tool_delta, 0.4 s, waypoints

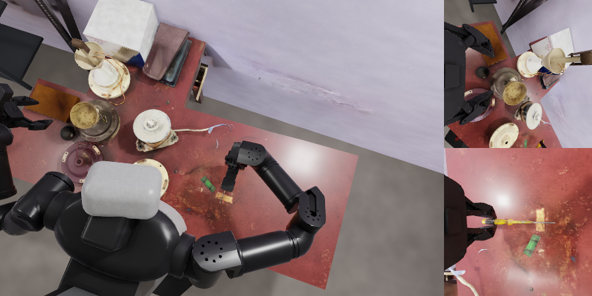R 58 1262 194, 0 100 1, -95 0 33, 19. L -681 1079 377, 43 83 36, 66 -1 -75, 92. Camera 1307, 0 98 21, 100 0 0

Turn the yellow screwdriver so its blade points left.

R515468500501501581481
